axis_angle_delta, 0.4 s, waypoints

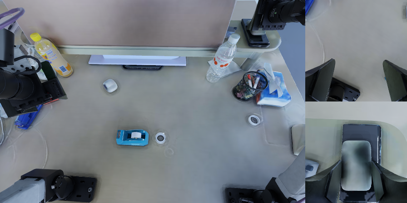R 604 -361 180, 82 2 -57, 3 -100 0, 52. L 233 344 185, 44 26 -86, 50 -87 -1, 87. Camera 55 5 554, 46 6 -89, 6 -100 -3

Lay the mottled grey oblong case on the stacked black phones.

right position: 0.4 -0.4 0.3; rotation: 0.27 -0.67 -0.69 2.1; gripper: 4.0
